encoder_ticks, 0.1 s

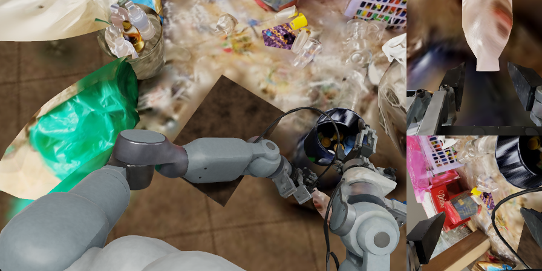R joints -66 67 13 124 113 24 55, 502 -131 361, 78 19 -60, -62 5 -79, 84. L joints 29 -81 48 -51 24 -8 23, 428 -172 32, 17 -66 -73, -75 40 -53, 45. Camera 113 52 1189, 25 14 -96, 48 -88 0
1294,2814,2191,3454,3331,2318,2676,84,2374,1122,2600,1469,2324,1955,2311,45

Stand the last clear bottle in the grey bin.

1294,2814,2191,3454,3331,2318,2676,84,2373,1110,2602,1493,2326,1947,2305,41
